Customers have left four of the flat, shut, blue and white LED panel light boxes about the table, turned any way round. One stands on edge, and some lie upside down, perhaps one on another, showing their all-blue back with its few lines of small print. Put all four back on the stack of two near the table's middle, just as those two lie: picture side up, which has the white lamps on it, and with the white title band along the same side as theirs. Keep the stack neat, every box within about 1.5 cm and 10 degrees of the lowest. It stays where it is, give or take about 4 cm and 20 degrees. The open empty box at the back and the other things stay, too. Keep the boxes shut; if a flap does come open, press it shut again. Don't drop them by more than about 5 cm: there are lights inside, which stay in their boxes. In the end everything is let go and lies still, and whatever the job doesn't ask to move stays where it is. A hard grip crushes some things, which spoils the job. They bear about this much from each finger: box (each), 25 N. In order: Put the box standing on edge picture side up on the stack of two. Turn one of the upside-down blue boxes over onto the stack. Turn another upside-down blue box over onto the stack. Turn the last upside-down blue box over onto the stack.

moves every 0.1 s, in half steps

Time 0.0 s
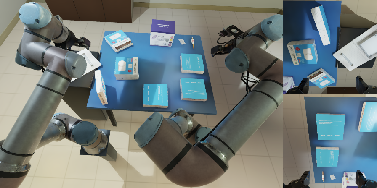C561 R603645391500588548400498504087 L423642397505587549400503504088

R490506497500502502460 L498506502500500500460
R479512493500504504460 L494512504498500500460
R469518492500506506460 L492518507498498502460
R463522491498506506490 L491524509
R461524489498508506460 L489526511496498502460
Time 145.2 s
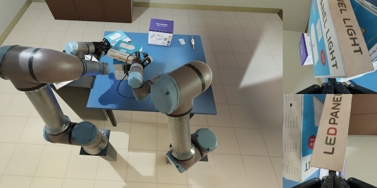C561 R498695437505537593498407537000 L451695456559552562466585460000

R496510498492500505500 L504510496492500503500
R496510498492500505500 L504510498492500503500
R496508498494500504500 L504508498494502502500
R496508498494498504500 L504508498494502502500
R496506498494498502500 L504506498
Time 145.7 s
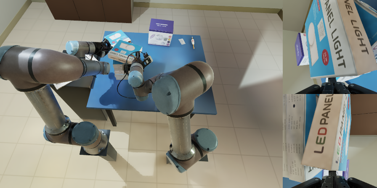C561 R498697437505541591499409541000 L451697455558556560465583457000

R496506498 L504506498496502502500
R496506498496498502500 L504506498
R496504498496500502500 L504506498496500502500
R496504496496500504500 L504506498
R496504496 L504506498494500502500
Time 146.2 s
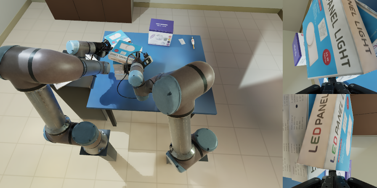C561 R498698436504543590500410543000 L451699455557557559464582455000

R496504498494500504500 L504504498
R496504498494498502500 L504504498
R496504498494498502500 L502504498494502500500
R496504498 L502504498
R496504498 L502504496
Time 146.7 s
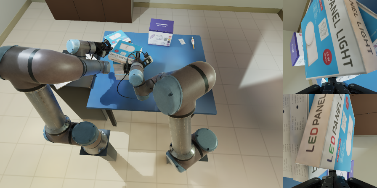C561 R498699436504545589501411545000 L451700455557559557463580453000

R496502498 L502502496
R496502498 L502502496
R496500498 L504500498
L504500498
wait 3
R496500498 L504500498498500502500
R496500498498500502500 L504500498496500502500
R496498498494500504500 L502500496484500507500
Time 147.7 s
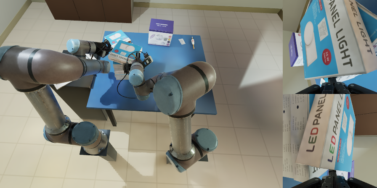C561 R498700436504546589501411546000 L451700455556561556462579452000

R496498498490500505500 L502498496475500510500
R496496498486498507500 L502498496463500515500
R496496498485498509500 L502496494455502517500
R496494500483498509500 L502496494449502520500
R496494500481500509500 L502494494447502522500
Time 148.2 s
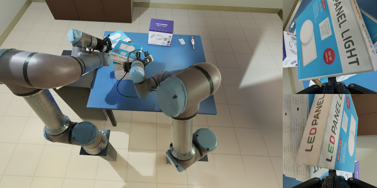C561 R498700436502552585504415552000 L451700455551574543457566438000

R496494500481500509500 L501496492445500522500
R496494498481500509500 L501496492444500524500
R498488504484492507500 L499488488453494519500
R501484508488486505500 L499482482463488515500
R503480518492474503500 L496480474476476508500
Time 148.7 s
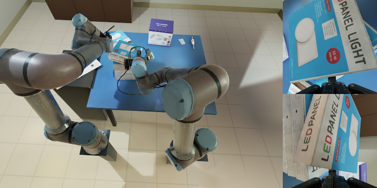C561 R498700437498560580505420560000 L450700454542588523453543423000

R506478528496464502500 L496478466486466503500
R504480526498464502500 L496480468494466500500
R504484532500458502500 L497486462496460500500
R503486536500454502500 L497490460498456500500
R502488530500462502500 L500492466500464500500
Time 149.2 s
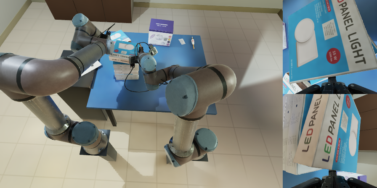C561 R499698441483561577494421561000 L449697449536589526468538413000

R500490532500458502500 L501494464500460500500
R498492534500458502500 L503496464500458500500
R496494530500462500500 L504496468500464500500
R494494534502458500500 L505496464502460498500
R493494537502454500500 L507496461502458498500
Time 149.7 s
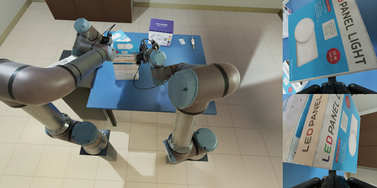C561 R499697446467562572482421559000 L449697444529590533486538409000

R492496531500462502500 L508498465502464498500
R490496533500458502500 L509498463502460498500
R488496535500456502500 L513498461500456500500
R488496529500462502500 L512496469500464500500
R486496533500458502500 L514496467500460500500
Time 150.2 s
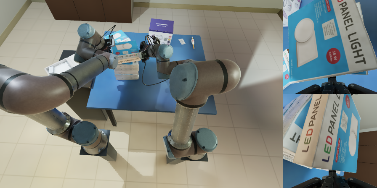C561 R499698452453562563470421554000 L450697439522590539506538408000

R484494533500456502500 L516496465500458500500
R486494529500462502500 L516498469502464498500
R482494531500458502500 L518498467502460498500
R480494531500454502500 L522498464502458498500
R482496525500462502500 L518496471502464500500
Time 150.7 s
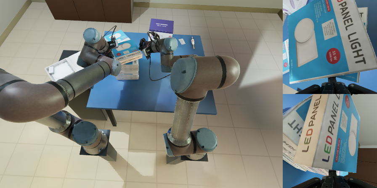C561 R497697457441562552459421546000 L452697434513590542525538411000

R478496528502458502500 L522496470502460500500
R474496530502456502500 L524498468500458500500
R478496524500462502500 L520498475500464500500
R474494526500458502500 L524498472500460498500
R472494526500456502500 L528498472502458498500
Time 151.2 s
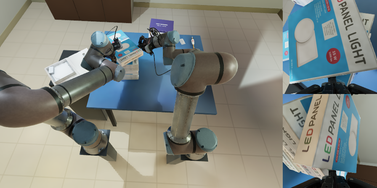C561 R495698461431561538450421537000 L455697430504590544543538418000

R473494522500462502500 L524496476502464498500
R471494522500458502500 L528496476502460500500
R467494522500456502500 L530496474502458500500
R471496518500462502500 L527496478500464500500
R467496518500460502500 L531496480500460500500
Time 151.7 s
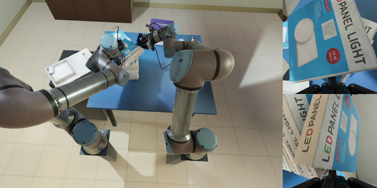C561 R491697465424561523444421525000 L459697426495590544559539429000

R465496518500456500500 L533496482500458500500
R469496514500462500500 L529496484502464500500
R463494515500458500500 L533498484502460500500
R461494513500456502500 L535498484502458500500
R465494510500462502500 L531498488502464500500
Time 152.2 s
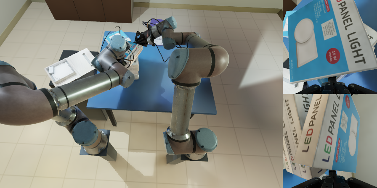C561 R487697468421562507440421513000 L463697423485590542572539443000

R465494510500462502500 L531498488502462500500
R465496508500462502500 L531496490502462500500
R464496507500462502500 L532496492500462500500
R464496507498462500500 L532496494500464500500
R466496504498464500500 L532498494500464500500
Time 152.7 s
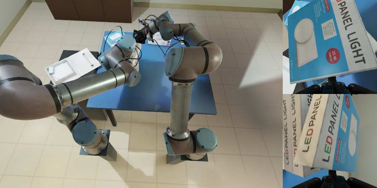C561 R482697470421561491439421501000 L468697422477590538582539458000

R468496502498466500500 L530498496502468500500
R470498502500470500500 L528498496502470500500
R478498500500478500500 L520498499502478500500
R480498499500480500500 L518498499502480500500
R480498497500480500500 L516498501500482500500
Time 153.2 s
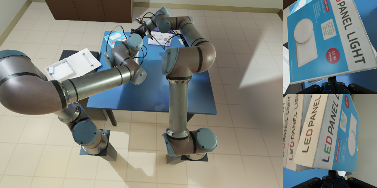C561 R479697470423561480439421492000 L472697421472589535587539470000

R480498497500480500500 L516498501500482500500
R480498497500480500500 L516498501500482500500
R482500497500482500500 L516498501502482500500
R482500497498484500500 L514498501502484500500
R484500497498486500500 L514498501502486500500
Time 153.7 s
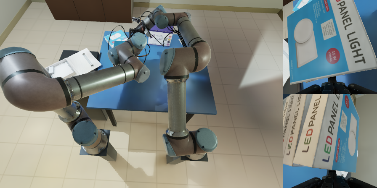C561 R476697471426561473440421486000 L474697421469589532590539478000

R488498497498490500500 L510498501502490500500
R490500497500492500500 L508500501500492500500
R492502497500494500500 L506502502500494500500
R492504497500494500500 L504502502
R492506497 L504504502500494500500
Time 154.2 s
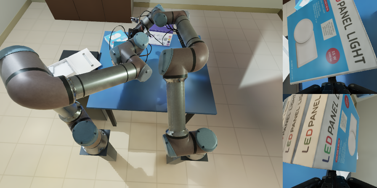C561 R475698471427561470441421484000 L475698421467589531590539482000

R492506497500494500500 L504504502
R494506496 L504504502
R494506496 L504506502502496500500
R494506496498494500500 L504506502
R494506496 L504506502502496498500
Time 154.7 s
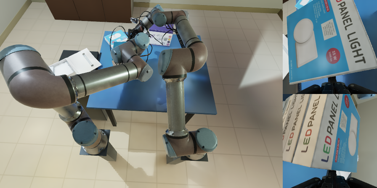C561 R475699471427561468441421482000 L476699421467589530591539484000

R494506496 L504506502
R494506496500496500500 L504506502500494500500
R494506496 L502506500
R494504496 L502504500
R494502496
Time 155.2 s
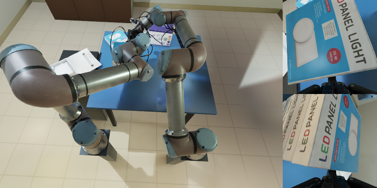C561 R474700471428561467442421482000 L476700421466589529591539486000

R496500496
R496500496
R496498496
R496498496
R496498496
R496498496
R497500508 L501498490
R495500520 L502498478
R496500526 L502498472
R536470526 L469466458
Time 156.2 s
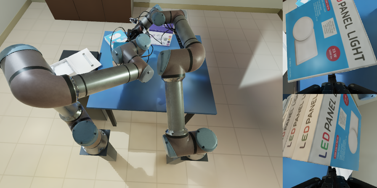C561 R474700472428561467442421481000 L476700419466589529591539487000

R574438519 L436436450
R609412512500498500540 L408406444500500500540
R631394509500498500540 L390388440500500498540
R607408505500498500540 L408410452500500500540
R610404502500500500540 L402404451500500500540
